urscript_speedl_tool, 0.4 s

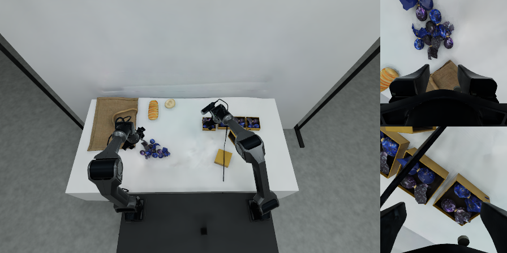R 159 1033 604, 9 95 30, -81 24 -53, 97. L -290 983 442, -3 99 13, -63 8 -77, 47. Camera 1141, 0 88 48, 100 0 0

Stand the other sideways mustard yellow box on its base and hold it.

speedl(in_tool([0.055, -0.013, -0.011, 0.03, 0.18, -0.68]), a=5) # right
rq_move(4) # right
speedl(in_tool([0.000, 0.000, 0.000, 0.00, 0.00, 0.00]), a=5) # left
rq_move(132) # left
